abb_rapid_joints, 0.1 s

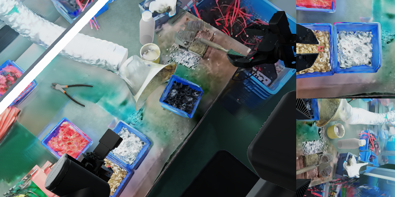R joints 51 -30 -42 -154 -57 50 -6, 342 -334 237, 80 13 -58, 16 -99 0, 108. L joints -87 60 -111 -119 38 52 -32, 375 220 93, 3 -21 -98, -99 -13 0, 21. Camera 176 227 1117, 24 -25 -94, -72 -69 0
T_ROB_R: MoveAbsJ [51.2,-30.4,-42.4,-154.1,-57.3,50.0,-6.2], vmax, fine, tool0;
T_ROB_R: g_MoveTo 108.0;
T_ROB_L: MoveAbsJ [-87.3,60.4,-110.5,-119.3,38.4,51.6,-31.7], vmax, fine, tool0;
T_ROB_L: g_MoveTo 20.5;

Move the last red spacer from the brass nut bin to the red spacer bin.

T_ROB_L: MoveAbsJ [-86.0,59.2,-110.5,-117.7,38.6,51.1,-30.6], vmax, fine, tool0;
T_ROB_L: g_MoveTo 22.1;
